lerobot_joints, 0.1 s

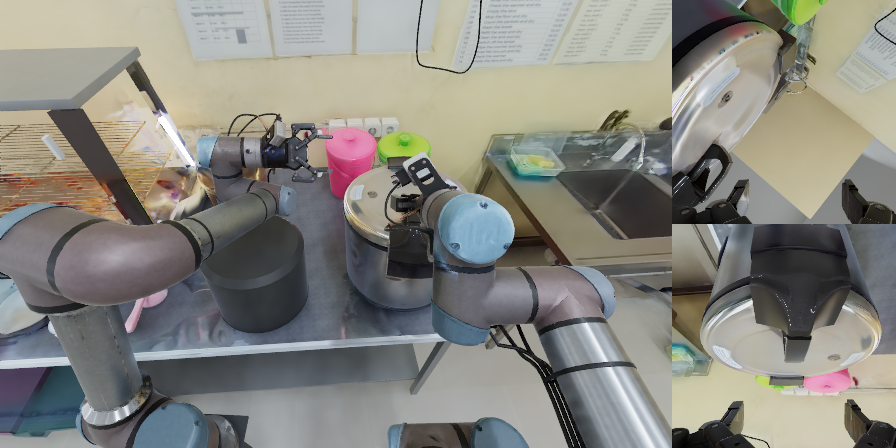R joints 94 -126 121 -140 -96 1, 406 -178 491, 83 -6 -56, 3 100 -5, 87. L joints 74 -71 96 -193 -155 64, 572 29 488, 14 -99 -9, 62 2 79, 80. Camera -85 -9 916, 69 3 -72, 4 -100 0
{"right_j1.pos": 93.8, "right_j2.pos": -126.4, "right_j3.pos": 121.1, "right_j4.pos": -140.2, "right_j5.pos": -96.0, "right_j6.pos": 1.5, "right_grip.pos": 99, "left_j1.pos": 73.5, "left_j2.pos": -70.6, "left_j3.pos": 95.6, "left_j4.pos": -192.8, "left_j5.pos": -154.7, "left_j6.pos": 64.0, "left_grip.pos": 92}

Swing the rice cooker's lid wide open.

{"right_j1.pos": 93.7, "right_j2.pos": -126.3, "right_j3.pos": 121.3, "right_j4.pos": -140.4, "right_j5.pos": -96.0, "right_j6.pos": 1.5, "right_grip.pos": 97, "left_j1.pos": 73.5, "left_j2.pos": -70.6, "left_j3.pos": 95.6, "left_j4.pos": -192.8, "left_j5.pos": -154.7, "left_j6.pos": 64.0, "left_grip.pos": 91}
